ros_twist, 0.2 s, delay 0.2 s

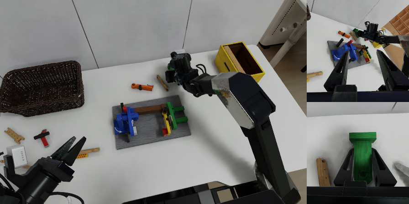R 557 -168 19, 81 0 -59, -1 -100 -2, 30. L 231 195 226, 78 -61 -15, -40 -66 63, 50. Camera 43 44 671, 49 -11 -86, -22 -98 0

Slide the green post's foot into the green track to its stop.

right_twist: {linear: {x: -0.005, y: -0.002, z: 0.052}, angular: {x: -0.01, y: 0.02, z: 0.00}}
right_gripper: {position: 0.018}
left_twist: {linear: {x: 0.000, y: 0.000, z: 0.000}, angular: {x: 0.00, y: 0.00, z: 0.00}}
left_gripper: {position: 0.050}
